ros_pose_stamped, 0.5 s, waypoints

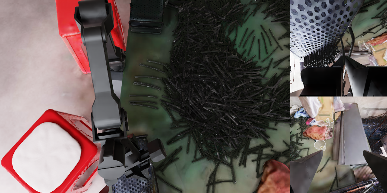R 352 -335 267, 75 -2 -66, -1 -100 1, 86. L 164 -87 151, 53 -57 -63, 83 52 23, 2. Camera 153 -1 747, -2 26 -97, 100 9 0
right_pose: {position: {x: 0.3522, y: -0.3346, z: 0.2668}, orientation: {x: 0.911, y: -0.005, z: 0.413, w: 0.006}}
right_gripper: {position: 0.0860}
left_pose: {position: {x: 0.1643, y: -0.0874, z: 0.1515}, orientation: {x: 0.479, y: 0.764, z: -0.111, w: 0.417}}
left_gripper: {position: 0.0016}

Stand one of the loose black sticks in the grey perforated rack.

right_pose: {position: {x: 0.3522, y: -0.3346, z: 0.2669}, orientation: {x: 0.911, y: -0.005, z: 0.413, w: 0.006}}
left_pose: {position: {x: 0.1645, y: -0.0875, z: 0.1414}, orientation: {x: 0.476, y: 0.768, z: -0.109, w: 0.415}}
left_gripper: {position: 0.0000}
